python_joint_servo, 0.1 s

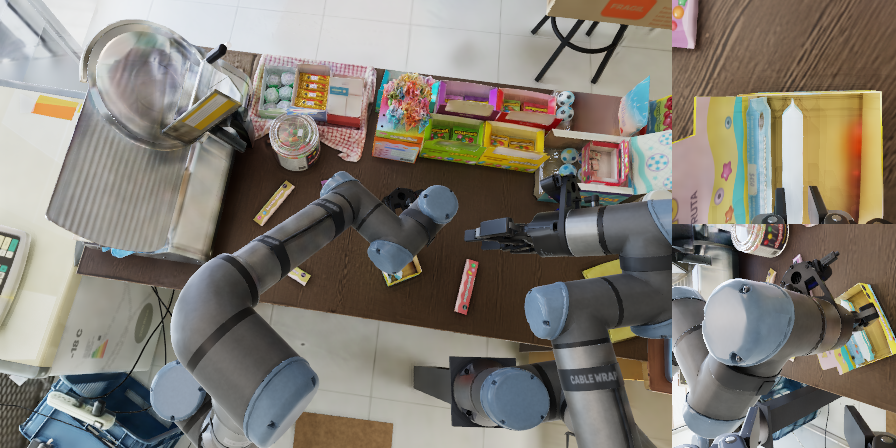R joints -80 -55 -124 -75 133 22, 286 -239 358, 9 71 -70, -8 -70 -71, 59. L joints -132 -114 -100 -66 95 -64, 336 -115 51, -7 18 -98, 35 -91 -19, 19. Camera 66 6 1203, 28 2 -96, 3 -100 -1
right.servo_j([-1.400, -0.961, -2.169, -1.304, 2.319, 0.393])
right.gripper.move(0.059)
left.servo_j([-2.307, -1.997, -1.738, -1.153, 1.655, -1.118])
left.gripper.move(0.019)

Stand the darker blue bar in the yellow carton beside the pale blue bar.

left.servo_j([-2.308, -1.977, -1.718, -1.192, 1.655, -1.119])
left.gripper.move(0.021)
